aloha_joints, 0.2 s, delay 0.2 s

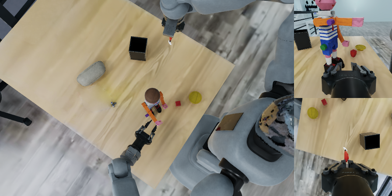R joints -101 -69 57 96 49 -15 -65, 478 -250 321, 7 -17 -98, 96 30 1, 8. L joints 30 -20 48 -96 -46 -20 47, 330 104 84, 0 -93 -37, -100 0 0, 30. Camera 251 250 1356, 14 -18 -97, -82 -57 -1
[0.529, -0.343, 0.844, -1.673, -0.807, -0.357, 0.818, 0.30, -1.757, -1.200, 0.988, 1.671, 0.854, -0.257, -1.132, 0.08]

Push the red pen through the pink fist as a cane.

[0.529, -0.343, 0.844, -1.673, -0.807, -0.357, 0.818, 0.30, -1.635, -1.122, 1.024, 1.895, 0.759, -0.201, -1.109, 0.00]
